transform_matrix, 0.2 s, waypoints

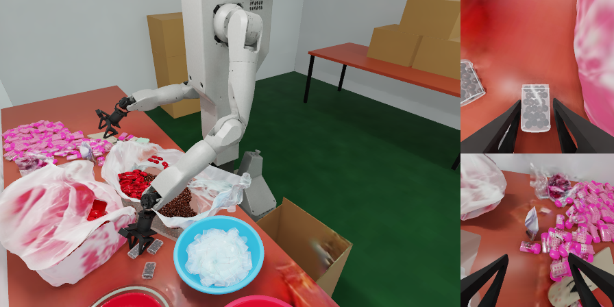R 583 -307 191, 75 -10 -65, 1 -99 16, 89. L 654 411 17, 52 23 -82, 41 -91 1, 47. Base. Camera 720 1208 967, -45 -69 -56, -84 55 0
right matrix: 0.656 0.008 0.755 0.583 0.128 -0.987 -0.100 -0.307 0.744 0.163 -0.648 0.191; gripper: 0.089
left matrix: 0.747 0.411 0.522 0.654 0.343 -0.912 0.227 0.411 0.569 0.010 -0.822 0.017; gripper: 0.047
base: 0.000 0.000 0.000

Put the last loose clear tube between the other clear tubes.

left matrix: 0.748 0.411 0.521 0.654 0.341 -0.912 0.229 0.410 0.569 0.007 -0.822 0.017
